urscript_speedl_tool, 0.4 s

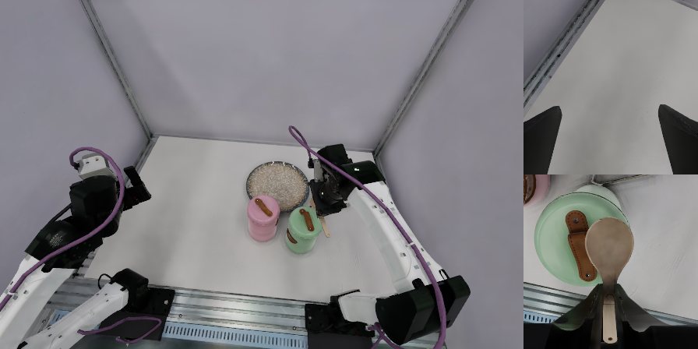R 187 609 345, -5 94 35, 98 -2 21, 11. L -375 537 372, -33 32 89, 92 -7 37, 89. Camera 834, 1 78 62, 100 -2 0

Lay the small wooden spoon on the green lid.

speedl(in_tool([-0.001, -0.001, 0.009, -0.01, 0.00, 0.00]), a=5) # right
rq_move(255) # right
speedl(in_tool([0.000, 0.000, 0.000, 0.00, 0.00, 0.00]), a=5) # left
rq_move(0) # left
